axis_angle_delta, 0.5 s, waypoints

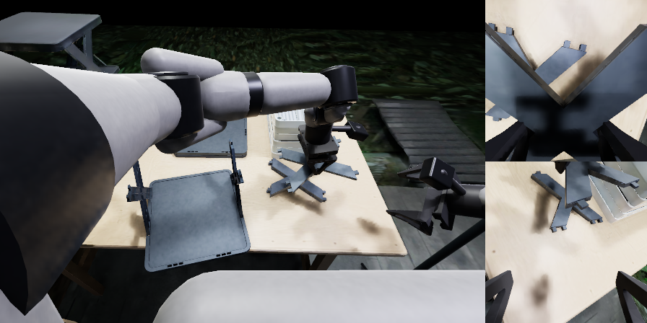R 368 -281 165, 58 54 -61, 81 -46 36, 90. L 485 -130 136, 1 -14 -99, -100 -8 0, 55. Base. Camera 61 61 581, 69 -1 -72, 0 -100 1

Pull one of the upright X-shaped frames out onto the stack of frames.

right position: 0.0 0.0 0.0; rotation: -0.76 0.37 0.53 0.1; gripper: 9.0
left position: 0.0 0.0 0.0; rotation: -0.79 -0.32 0.52 0.1; gripper: 4.5
base: 0.9 1.0 -1.9
